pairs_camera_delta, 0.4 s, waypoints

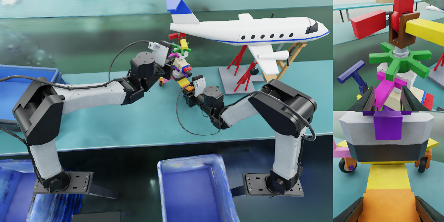R 101 -109 813, -47 -59 65, 87 -43 24, 50. L 14 -214 682, 51 -67 54, 86 44 -26, 27. Camera 714, -1 -49 -87

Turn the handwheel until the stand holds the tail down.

R: position x=+0 y=+0 z=+0 grip=-12 | L: position x=-8 y=-5 z=-8 rotation rx=+0.9 ry=+5.5 rz=+8.8 grip=+1
